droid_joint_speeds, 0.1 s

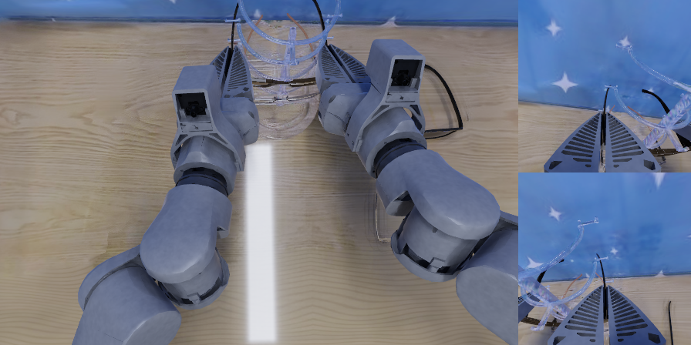R joints -23 -54 -71 -91 102 -23 -32, 770 -204 127, 77 17 -61, 6 -98 -19, 4. L joints 52 -8 28 -78 -39 39 42, 768 -60 126, 85 -12 -51, -3 -98 18, 5. Camera 508 -87 703, 15 -2 -99, -2 -100 1

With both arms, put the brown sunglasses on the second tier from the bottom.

[-0.01, 0.01, -0.01, 0.02, -0.01, 0.01, 0.02, 1.00, -0.04, 0.10, 0.11, 0.04, -0.15, -0.10, 0.04, 1.00]
